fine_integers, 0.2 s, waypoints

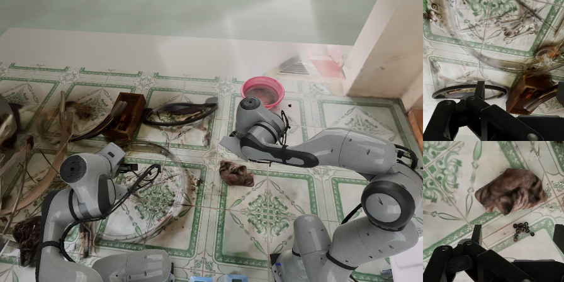R 443 -130 275, 2 -1 -100, 69 72 1, 89. L 351 363 392, 47 -2 -88, 1 100 -1, 88. Camera -125 32 1241, 56 -2 -83, -8 -100 -2
44266,-13014,27471,11635,28993,-7,8861,35110,36305,39184,52,26566,-222,8842

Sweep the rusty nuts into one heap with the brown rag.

43347,-12771,26744,11471,29278,64,8880,35109,36301,39185,52,26566,-222,8849
